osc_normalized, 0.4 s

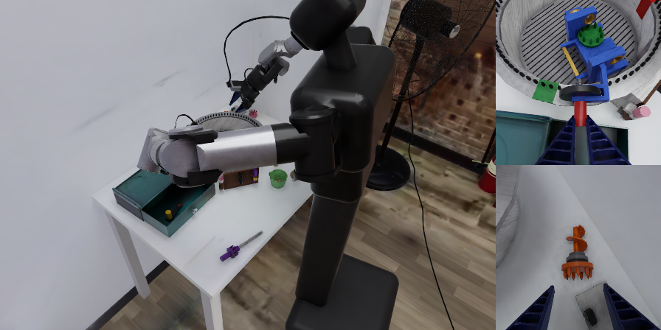R 516 -353 60, 55 34 -76, 71 -67 22, 56. L 429 74 128, -2 -70 -71, -100 4 -1, 14. Camera -151 858 1044, 31 -65 -70, -90 -44 1

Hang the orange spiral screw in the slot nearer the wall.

[0.040, 0.027, -0.071, 0.000, 0.000, 0.000, -0.08, 0.000, 0.000, 0.000, 0.000, 0.000, 0.000, 1.00]
